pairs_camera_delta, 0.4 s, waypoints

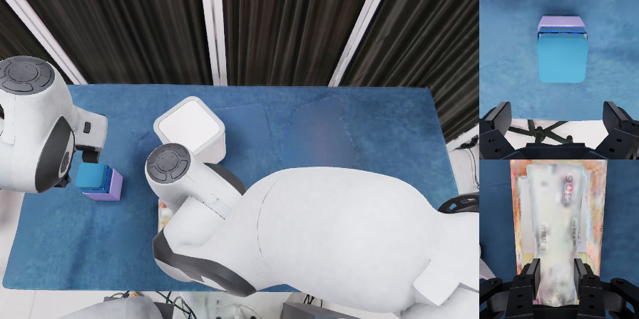R -112 122 787, -1 36 93, 8 93 -36, 31. L -374 2 704, -30 34 89, 0 93 -36, 83. Camera 864, 0 -36 -93

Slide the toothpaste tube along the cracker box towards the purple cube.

R: position x=-5 y=+6 z=+14 rotation rx=-0.4 ry=+0.7 rz=-0.3 grip=-31 | L: position x=+10 y=+2 z=-3 rotation rx=-0.2 ry=+3.2 rz=-0.3 grip=-1
